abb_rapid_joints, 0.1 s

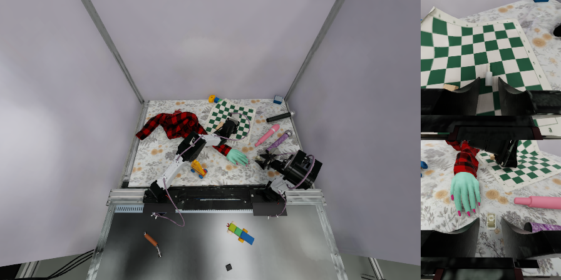R joints -40 87 15 -6 -78 -79, 227 -289 35, 67 72 -20, 73 -68 2, 47. L joints -47 149 104 27 -19 -5, 500 -149 20, 85 -43 -29, -45 -89 -2, 40. Camera -184 5 957, 51 1 -86, 0 -100 -2
T_ROB_R: MoveAbsJ [-40.3,86.9,15.0,-6.3,-78.1,-78.6], vmax, fine, tool0;
T_ROB_R: g_MoveTo 47.4;
T_ROB_L: MoveAbsJ [-46.5,148.8,103.6,27.0,-19.2,-5.1], vmax, fine, tool0;
T_ROB_L: g_MoveTo 40.0;

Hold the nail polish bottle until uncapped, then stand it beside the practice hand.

T_ROB_R: MoveAbsJ [-40.2,73.3,23.5,-30.4,-77.2,-78.8], vmax, fine, tool0;
T_ROB_R: g_MoveTo 60.1;
T_ROB_L: MoveAbsJ [-46.9,138.3,99.3,20.7,-19.5,-5.3], vmax, fine, tool0;
T_ROB_L: g_MoveTo 54.7;
